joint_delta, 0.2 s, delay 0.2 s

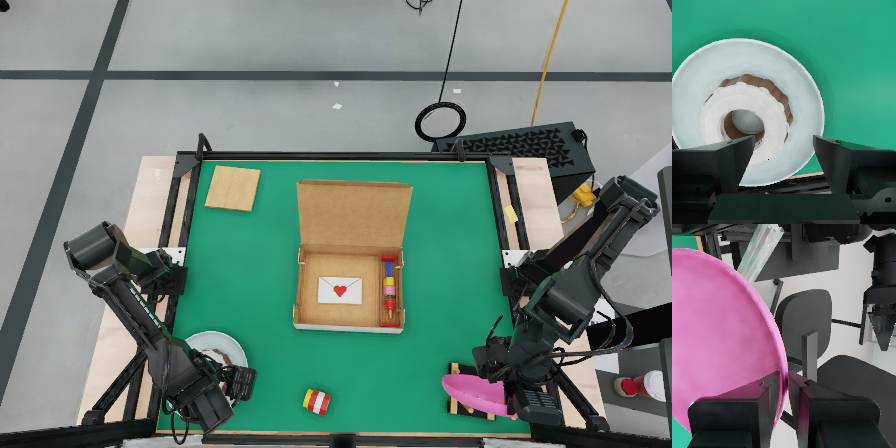R joints 49 71 61 -39 -24 64, -299 -301 226, -72 8 -69, -69 7 72, 5. L joints -52 101 70 -59 -1 47, -246 274 80, 0 0 -100, -18 -98 0, 59. Camera -284 9 1012, 40 1 -91, 1 -100 -1

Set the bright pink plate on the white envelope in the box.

R500495500500499494495 L500500500500500500499
